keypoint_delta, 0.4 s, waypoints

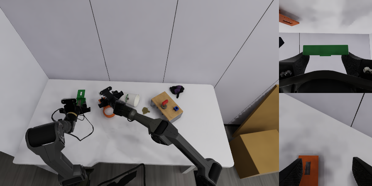R -189 884 582, -42 55 72, 83 -9 55, 67. L -347 848 502, -6 50 86, -100 -1 -7, 70. Camera 977, 1 83 56, 100 -1 0

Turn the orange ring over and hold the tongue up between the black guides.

R483521494483483495491497501 L494498505538503499457501496
